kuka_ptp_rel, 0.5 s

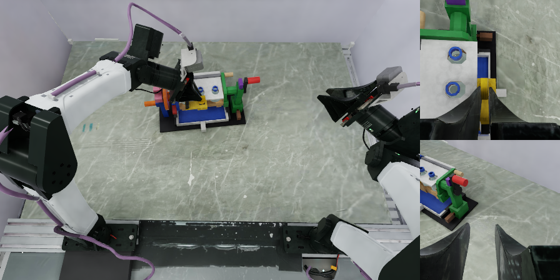R joints -24 70 30 38 -64 -2, 338 -293 232, 77 63 0, 63 -77 0, 29. L joints -20 110 83 -27 53 42, 383 36 152, 7 -87 -48, -99 -12 8, 8. Camera 1 -1 720, 39 1 -92, 1 -100 0

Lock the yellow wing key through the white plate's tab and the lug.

R: GRIP(29.7)
L: PTP_REL {A1 0.04, A2 0.07, A3 0.00, A4 0.02, A5 0.01, A6 0.07}
L: GRIP(0.0)
